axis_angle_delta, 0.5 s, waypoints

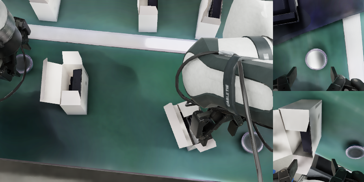R 255 -189 105, -47 -2 -88, 42 -89 -20, 72. L 404 296 56, -1 1 -100, 99 -17 -1, 72. Camera 122 -24 852, 28 3 -96, 11 -99 0

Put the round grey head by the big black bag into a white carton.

right position: 0.0 0.0 0.0; gripper: 7.2
left position: 0.5 1.2 -3.0; rotation: -0.46 -0.84 -0.28 0.7; gripper: 7.2
